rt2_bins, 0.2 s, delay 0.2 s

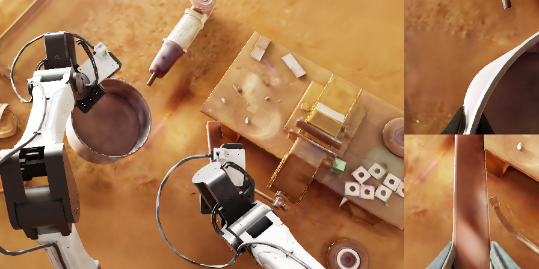R 275 21 228, 56 23 -79, 26 -96 -9, 30. L 444 355 184, 42 2 -91, -51 -82 -26, 9. Camera 4 6 1226, 34 7 -94, 20 -98 0

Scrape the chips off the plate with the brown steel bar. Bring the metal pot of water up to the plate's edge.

0 136 125 132 129 130 117 255 139 120 125 133 129 128 255
